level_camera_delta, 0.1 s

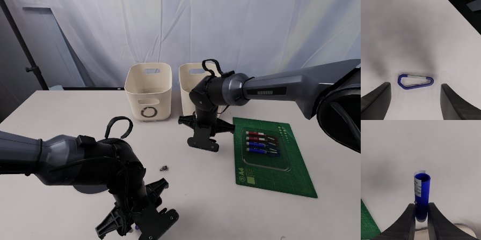R 82 423 389, 10 95 31, -96 2 27, 12. L -95 458 150, -1 100 0, -76 -1 -65, 54. Camera 493, 0 68 74, 100 0 0

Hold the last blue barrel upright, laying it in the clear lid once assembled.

R500500500500500500488 L499491501500454501499
